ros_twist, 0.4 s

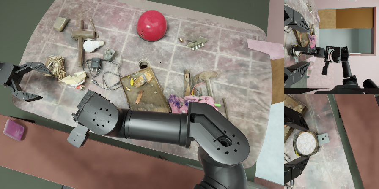R 337 8 52, 11 -3 -99, 29 96 0, 78. L 360 216 203, -1 -100 0, -100 1 -1, 86. Camera 270 -168 761, 25 8 -97, 25 -97 -1

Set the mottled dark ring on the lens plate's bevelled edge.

right_twist: {linear: {x: 0.000, y: -0.001, z: 0.001}, angular: {x: 0.00, y: 0.00, z: -0.02}}
right_gripper: {position: 0.092}
left_twist: {linear: {x: 0.000, y: 0.000, z: 0.000}, angular: {x: 0.00, y: 0.00, z: 0.00}}
left_gripper: {position: 0.087}
